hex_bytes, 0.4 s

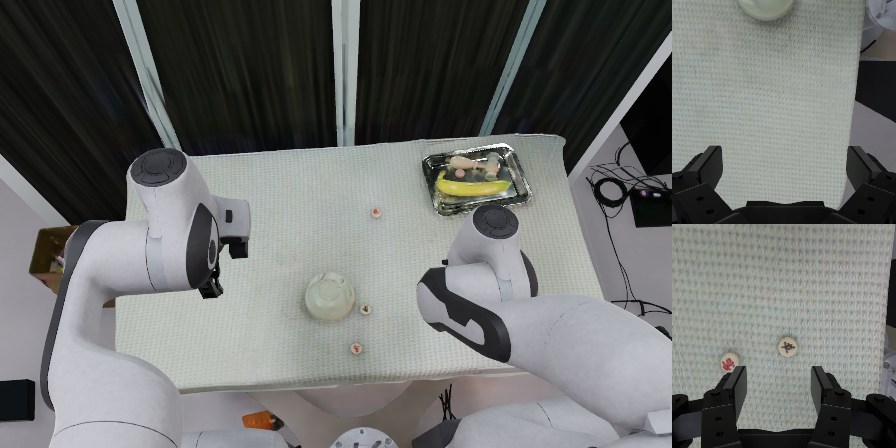R 230 1023 358, -1 100 0, 5 0 -100, 45. L -229 852 347, 0 100 -1, 8 -1 -100, 85. Camera 1164, -1 89 45, 100 2 0

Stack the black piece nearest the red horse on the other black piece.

7A88349CC800800800787800800800800800800005
